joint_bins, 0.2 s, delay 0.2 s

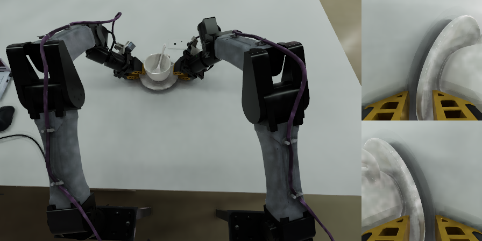R joints 16 145 114 -35 -40 28, 504 28 20, 11 70 -70, -1 -71 -71, 19. L joints 7 148 121 -61 45 3, 505 173 19, 10 -70 -70, 2 -70 71, 18. Camera 54 -4 568, 42 3 -91, 3 -100 -2

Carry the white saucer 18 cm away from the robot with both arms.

128 127 128 128 128 128 49 128 128 128 127 128 128 48
